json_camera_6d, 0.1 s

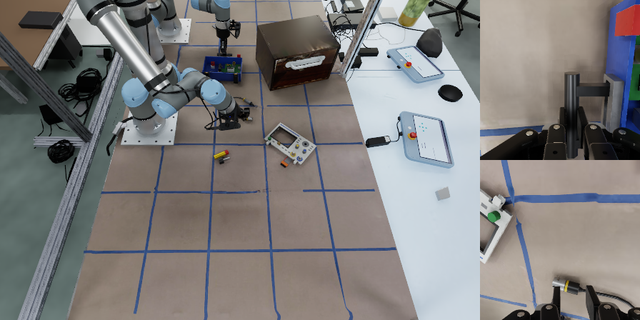R 0 -186 1136, 30 15 94, -95 9 29, 28. L -89 -615 1444, 0 49 87, -6 87 -49, 14. Camera 1006, 0 -49 -87
{"right": {"position": [0.000, -0.186, 1.136], "rotation": [0.042, 0.985, -0.167, -0.953, 0.090, 0.290], "gripper": 0.028}, "left": {"position": [-0.089, -0.615, 1.444], "rotation": [0.998, 0.052, -0.028, -0.059, 0.867, -0.494], "gripper": 0.014}}

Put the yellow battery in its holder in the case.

{"right": {"position": [-0.041, -0.113, 1.110], "rotation": [-0.414, 0.907, -0.082, -0.854, -0.356, 0.379], "gripper": 0.028}, "left": {"position": [-0.089, -0.615, 1.444], "rotation": [0.998, 0.052, -0.028, -0.059, 0.867, -0.494], "gripper": 0.000}}
